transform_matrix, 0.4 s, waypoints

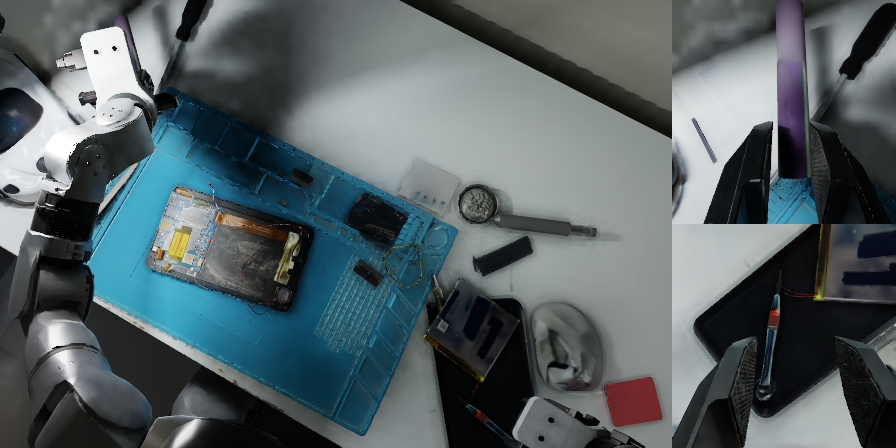R 187 -219 82, 2 53 -85, 100 -4 0, 41. L 331 390 83, 52 49 -70, 68 -73 0, 18. Camera 153 0 861, 17 9 -98, 49 -87 0
right matrix: 0.035 0.999 0.023 0.187 0.847 -0.042 0.530 -0.219 0.530 0.001 -0.848 0.082; gripper: 0.041
left matrix: 0.514 0.682 0.519 0.331 0.477 -0.731 0.488 0.390 0.713 -0.003 -0.701 0.083; gripper: 0.018

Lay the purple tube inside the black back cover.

right matrix: -0.018 1.000 -0.022 0.198 0.825 0.027 0.564 -0.211 0.565 -0.008 -0.825 0.110; gripper: 0.042
left matrix: 0.514 0.682 0.521 0.331 0.477 -0.732 0.487 0.389 0.713 -0.002 -0.701 0.083; gripper: 0.000
